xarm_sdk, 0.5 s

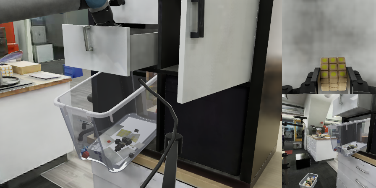R 736 18 446, 48 -1 -88, -2 -100 0, 28. Camera -113 -741 570, 77 57 -28, 59 -80 0
arm.set_servo_cartesian([736.3, 17.9, 445.6, -179.9, -28.8, -1.1])
arm.set_gripper_position(284)

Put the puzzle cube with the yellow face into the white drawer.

arm.set_servo_cartesian([746.0, 20.0, 434.4, -180.1, -28.3, -0.6])
arm.set_gripper_position(0)
